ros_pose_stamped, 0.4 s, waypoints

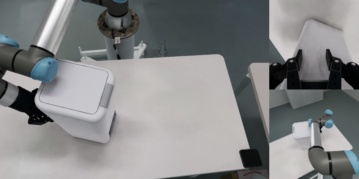R 678 47 163, -16 48 -86, -84 -52 -13, 49. Camera 852 448 994, -43 -17 -89, -40 92 2
pose: {position: {x: 0.6777, y: 0.0472, z: 0.1632}, orientation: {x: -0.850, y: 0.457, z: 0.192, w: 0.178}}
gripper: {position: 0.0494}

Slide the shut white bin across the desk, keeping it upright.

pose: {position: {x: 0.6595, y: 0.0695, z: 0.1655}, orientation: {x: -0.851, y: 0.456, z: 0.192, w: 0.178}}
gripper: {position: 0.0499}
